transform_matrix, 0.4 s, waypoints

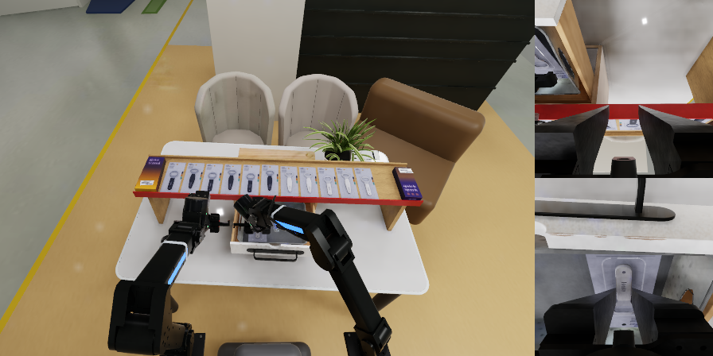R 400 54 158, 34 0 -94, 2 100 0, 17. L 368 228 279, 64 -3 -77, 5 100 1, 31. Camera -116 57 1095, 63 -4 -77, -2 -100 3
right matrix: -0.939 0.016 0.342 0.400 0.016 1.000 -0.005 0.054 -0.342 0.001 -0.940 0.158; gripper: 0.017
left matrix: -0.771 0.049 0.635 0.368 0.041 0.999 -0.027 0.228 -0.636 0.005 -0.772 0.279; gripper: 0.031

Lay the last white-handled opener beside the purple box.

right matrix: -0.966 0.036 0.255 0.372 0.032 0.999 -0.019 0.040 -0.256 -0.010 -0.967 0.232; gripper: 0.000
left matrix: -0.771 0.049 0.635 0.368 0.042 0.999 -0.027 0.227 -0.636 0.006 -0.772 0.279; gripper: 0.032
